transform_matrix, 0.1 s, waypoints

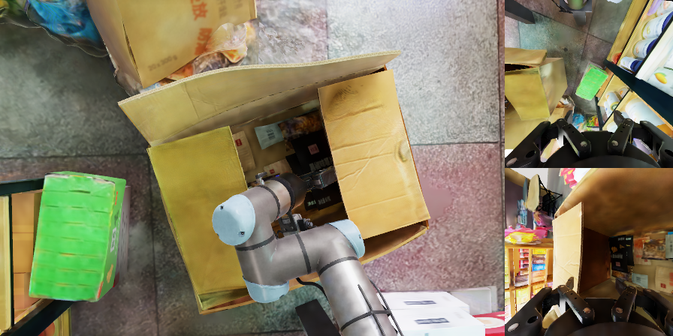R 556 -340 524, -1 -69 -72, 3 72 -69, 88. L 373 313 822, 45 2 -89, 0 100 2, 87. Camera 662 -153 1352, -5 -6 -100, -35 -93 8
right matrix: -0.999 0.034 -0.008 0.556 0.030 0.721 -0.692 -0.340 -0.018 -0.692 -0.722 0.524; gripper: 0.088
left matrix: -0.895 -0.004 0.446 0.373 0.007 1.000 0.024 0.313 -0.446 0.025 -0.895 0.822; gripper: 0.087

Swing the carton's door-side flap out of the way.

right matrix: -0.999 0.042 -0.011 0.556 0.038 0.727 -0.685 -0.352 -0.020 -0.685 -0.728 0.517; gripper: 0.046
